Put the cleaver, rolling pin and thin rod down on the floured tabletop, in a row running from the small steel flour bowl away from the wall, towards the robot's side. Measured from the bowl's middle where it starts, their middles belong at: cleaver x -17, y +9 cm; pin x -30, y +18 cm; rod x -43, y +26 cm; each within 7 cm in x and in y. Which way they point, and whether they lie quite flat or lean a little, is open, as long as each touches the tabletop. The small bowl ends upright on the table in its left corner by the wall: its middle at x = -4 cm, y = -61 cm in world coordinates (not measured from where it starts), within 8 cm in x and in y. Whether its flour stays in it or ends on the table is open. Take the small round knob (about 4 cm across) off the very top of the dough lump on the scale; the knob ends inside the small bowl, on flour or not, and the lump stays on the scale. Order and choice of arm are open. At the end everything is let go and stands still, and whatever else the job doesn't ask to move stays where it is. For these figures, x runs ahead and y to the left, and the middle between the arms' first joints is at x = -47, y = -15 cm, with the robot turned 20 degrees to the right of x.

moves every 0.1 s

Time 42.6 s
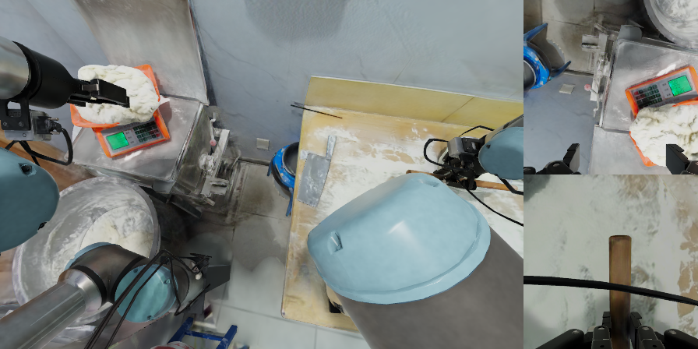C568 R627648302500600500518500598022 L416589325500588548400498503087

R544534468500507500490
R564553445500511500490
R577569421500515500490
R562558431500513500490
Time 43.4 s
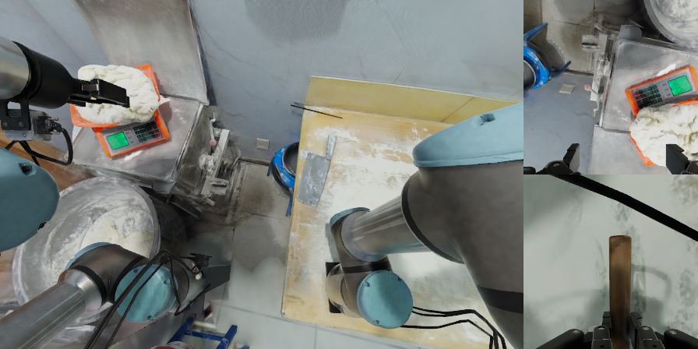C568 R654675269500600500538500593022 L416589325500588548400498503087

R522546426500511500490
R513534444500508500490
R508523462500506500490
R504515476500503500490
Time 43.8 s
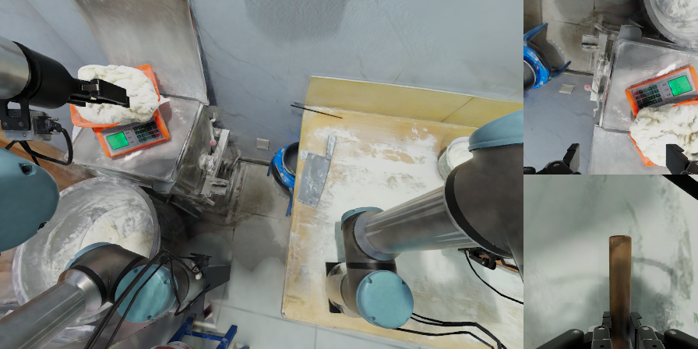C568 R657683255500600500544500590022 L416589325500588548400498503087

R502508487
R501504494
R501502497
hold
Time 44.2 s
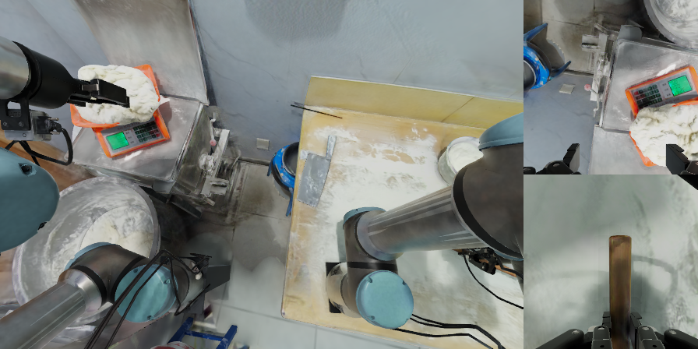C568 R658685252500600500545500589022 L416589325500588548400498503087

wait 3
R500505501
R500509501
R499513501
R499516501
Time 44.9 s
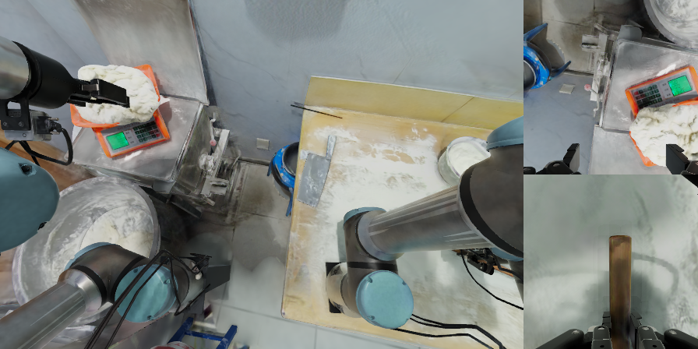C568 R658686252500600500545500589022 L416589325500588548400498503087

R499515501
R499514501
R500511501
R500509501
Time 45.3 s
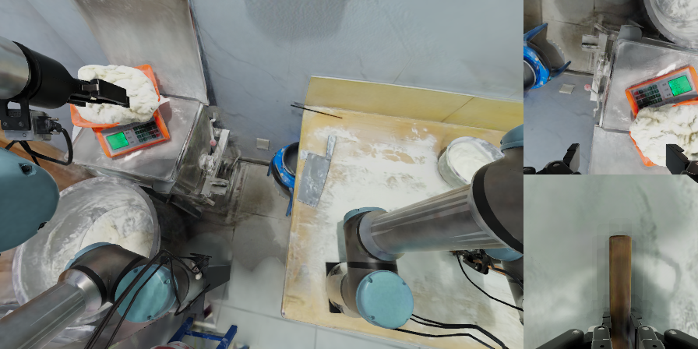C568 R658690252500600500545500589022 L416589325500588548400498503087

R500506501500500500517
R500503501500500500517
R499501501500500500517
R499500501500500500517
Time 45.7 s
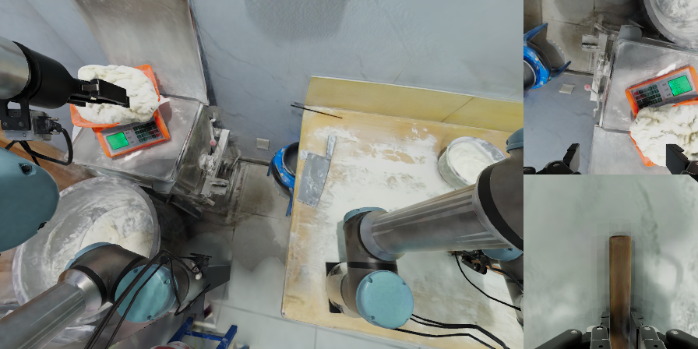C568 R658691252500600500545500589031 L416589325500588548400498503087

R499495500500500500514
R500490500
R500484500500500500508
R501480500500500500508
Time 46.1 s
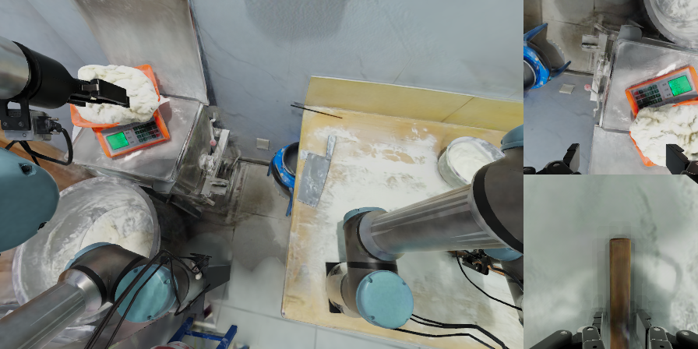C568 R658690252500600500545500589038 L416589325500588548400498503087

R501478500500500500516
R501477500500500500516
R501477500500500500510
R501477500500500500508
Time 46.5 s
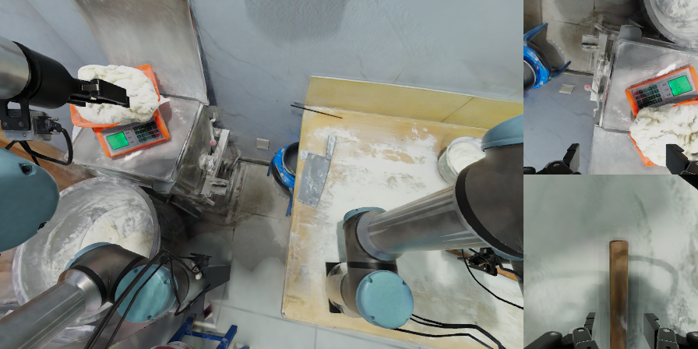C568 R658685252499600500545500589053 L416589325500588548400498503087

R501482500
R500487500
R500492500
R500495500
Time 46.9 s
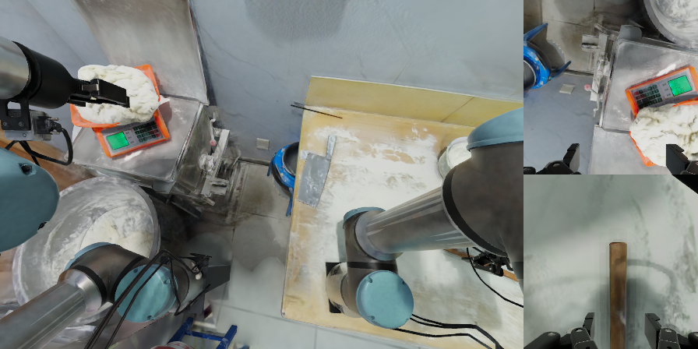C568 R658681252499600500545500589054 L416589325500588548400498503087

R501497500
R501498500
hold
hold
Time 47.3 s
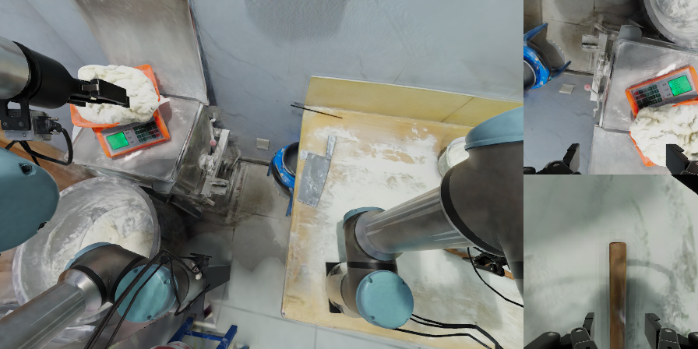C568 R658681252499600500545500589054 L416589325500588548400498503087

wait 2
R500500503500499500500
R499500513500495500500
R497500528500489500500
R493500546500482500500
R487500565500474500500
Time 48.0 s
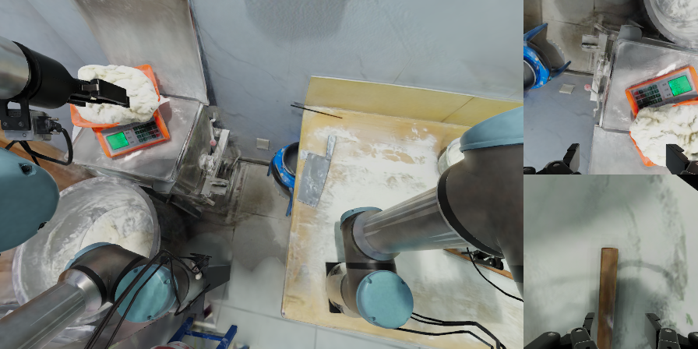C568 R657680258500600500538500592054 L416589325500588548400498503087

R479500584500467500500
R469500600500460500500
R457500613500454500500
R442501622500450500500
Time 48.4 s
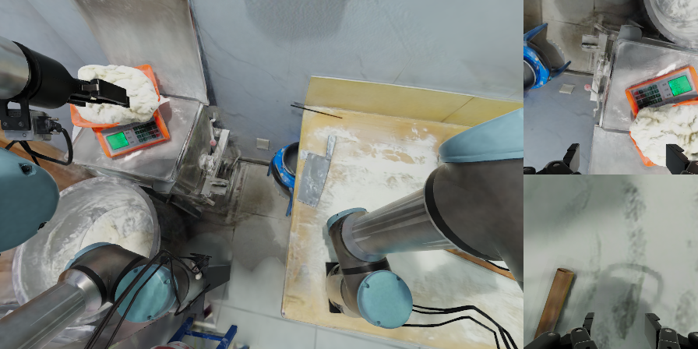C568 R653680277500600500513500599054 L416589325500588548400498503087

R451501595500460500500
R438501598500458500500
R425502600500456500500
R437502579500465500500
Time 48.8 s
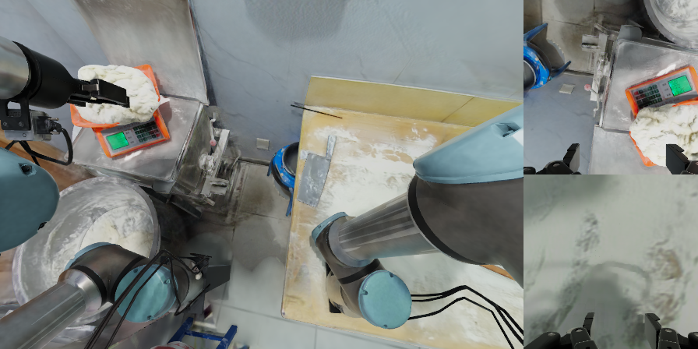C568 R640680303500600500476500597054 L416589325500588548400498503087

R421502584500460501500
R406502584500457501500
R422502566500465501500
R407503567500461500500
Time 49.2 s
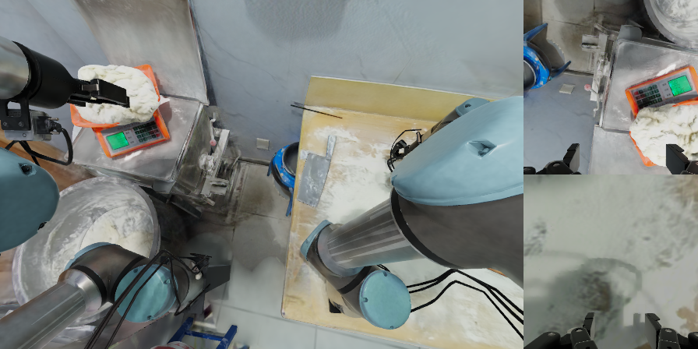C568 R619680325500600500442500582054 L416589325500588548400498503087

R396503563500460500500
R383504562500457500500
R406503546500466500500
R404503540500467500500
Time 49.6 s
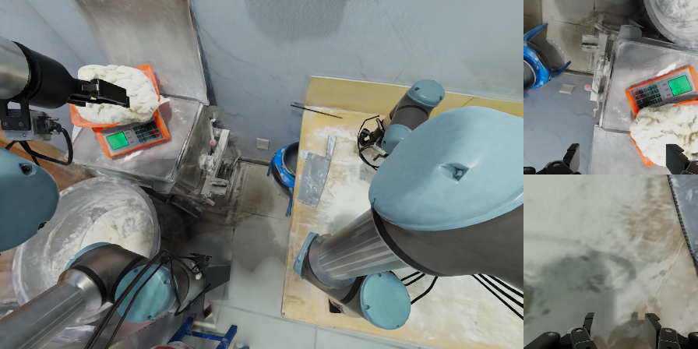C568 R595681340500600500419500559054 L416589325500588548400498503087

R408503532499469500500
R410503526499470500500
R419503520499474500500
R437503514500480500500
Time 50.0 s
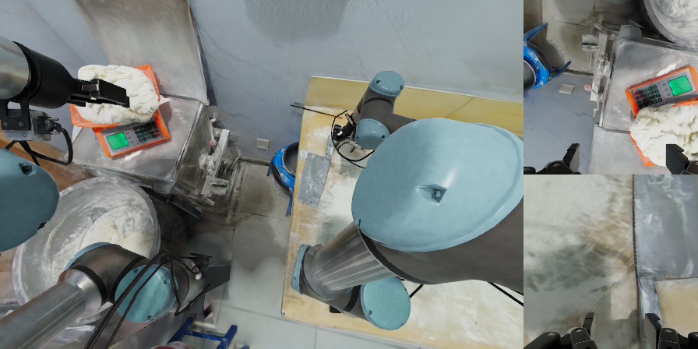C568 R574681347500600500407500537054 L416589325500588548400498503087

R458503508500487500500
R475502504500492500500
R487502502500496500500
R494502501
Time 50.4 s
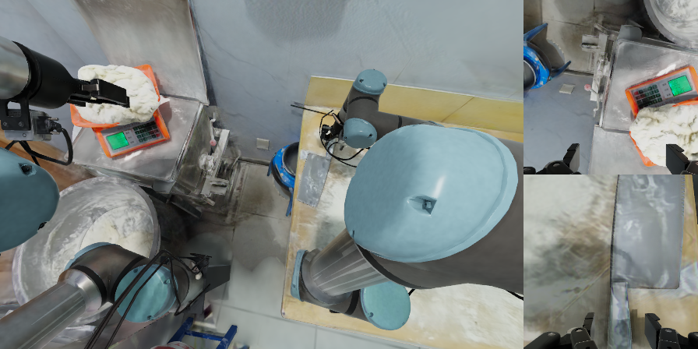C568 R566681349500600500404500530054 L416589325500588548400498503087

R497502500
R499501500
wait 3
R500506499
R500511498
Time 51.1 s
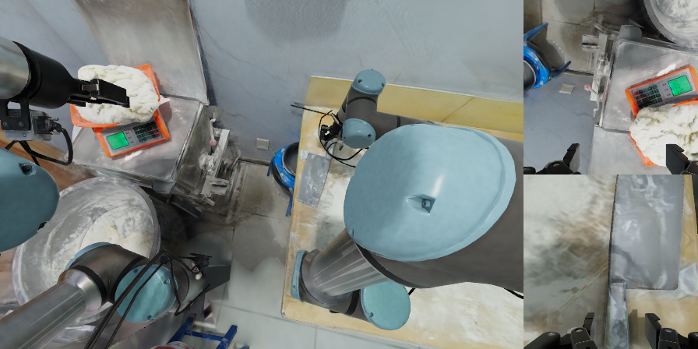C568 R565682349500600500404500529054 L416589325500588548400498503087

R499516498
R499520497
R499521498
R499522498
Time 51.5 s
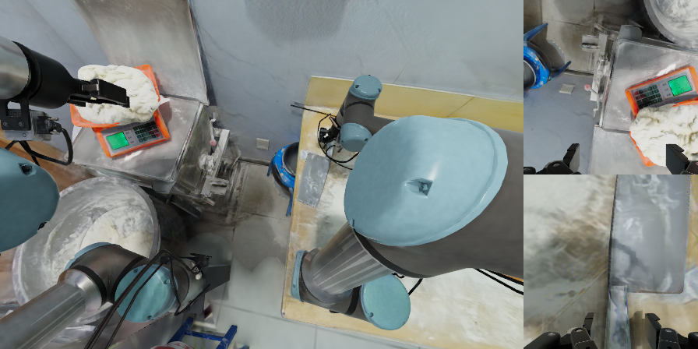C568 R565686349500600500404500529054 L416589325500588548400498503087

R500517499
R500514499
R500512499
R500510499
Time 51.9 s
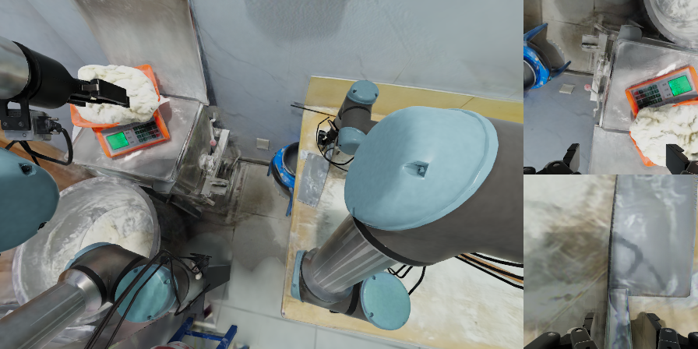C568 R565690349500600500404500529054 L416589325500588548400498503087

R500508499
R500506499500500500460
R500504499500500500460
R500502499500500500460
